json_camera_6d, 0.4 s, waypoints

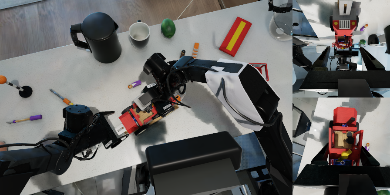R 9 36 716, -44 50 74, -56 -80 21, 76. L -89 89 656, 57 -18 80, -55 -81 21, 85. Camera 816, 0 -27 -96
{"right": {"position": [0.009, 0.036, 0.716], "rotation": [-0.702, 0.323, -0.635, -0.559, -0.802, 0.210], "gripper": 0.076}, "left": {"position": [-0.089, 0.089, 0.656], "rotation": [-0.611, 0.565, 0.555, -0.553, -0.806, 0.212], "gripper": 0.085}}

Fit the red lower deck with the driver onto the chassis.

{"right": {"position": [0.014, 0.033, 0.718], "rotation": [-0.717, 0.322, -0.619, -0.550, -0.807, 0.216], "gripper": 0.035}, "left": {"position": [-0.089, 0.089, 0.656], "rotation": [-0.611, 0.564, 0.555, -0.553, -0.806, 0.211], "gripper": 0.085}}
